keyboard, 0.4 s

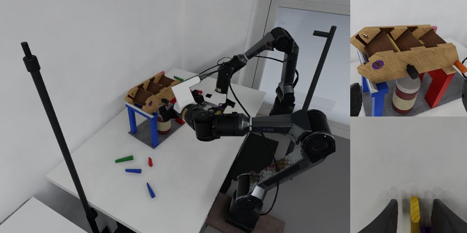R 216 751 965, -1 100 -1, -85 0 53, 29. L -3 480 675, -37 29 88, 88 -21 43, 88. Camera 775, 0 63 78, 100 0 0

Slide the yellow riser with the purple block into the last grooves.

R> f4
